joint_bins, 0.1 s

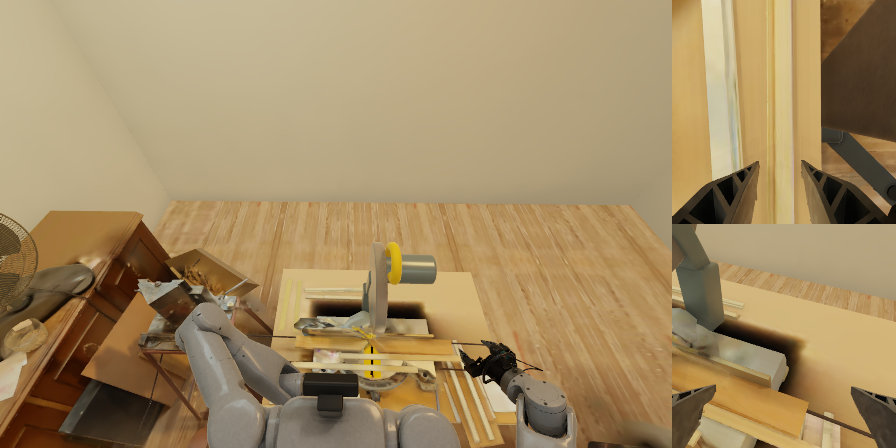R joints 14 57 -8 -127 53 33 49, 249 -419 299, 76 25 -60, 33 -94 2, 78. L joints 1 -51 57 -139 -73 36 26, 117 76 28, -2 -25 -97, -100 -1 2, 24. Camera -80 -26 1239, 66 4 -75, 3 -100 -2

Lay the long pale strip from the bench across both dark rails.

128 128 128 128 128 128 128 255 129 128 128 129 128 128 129 77
